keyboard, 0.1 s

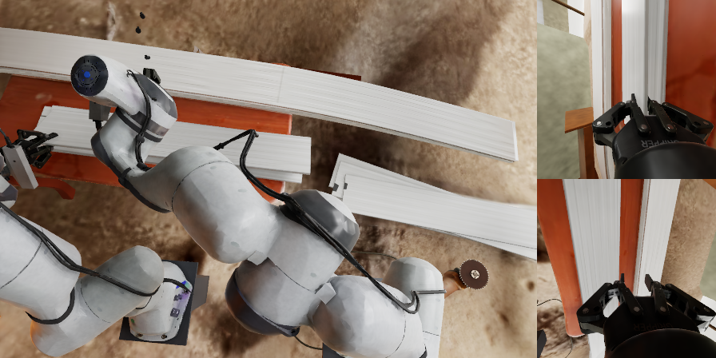R -311 723 444, -3 91 41, 12 -40 91, 48. L -705 873 394, 36 59 72, -9 79 -61, 23. Camera 948, 0 96 28, 100 0 0

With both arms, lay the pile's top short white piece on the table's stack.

L> a1 f6 s2
